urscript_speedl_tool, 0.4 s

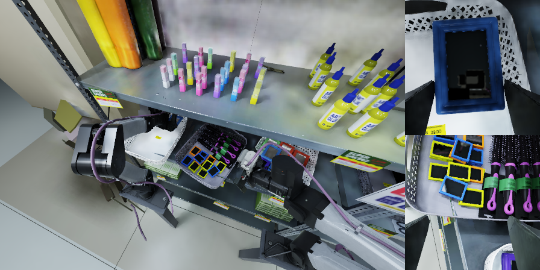R 133 542 261, -69 39 61, 55 -27 79, 87. L -176 611 565, 41 57 71, 87 -2 -49, 74. Camera 700, 0 79 62, 100 0 0

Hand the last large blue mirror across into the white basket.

speedl(in_tool([0.077, -0.067, 0.162, 0.16, 0.00, -0.38]), a=5) # right
rq_move(0) # right
speedl(in_tool([0.043, 0.078, 0.003, -0.54, 0.13, 0.44]), a=5) # left
rq_move(158) # left
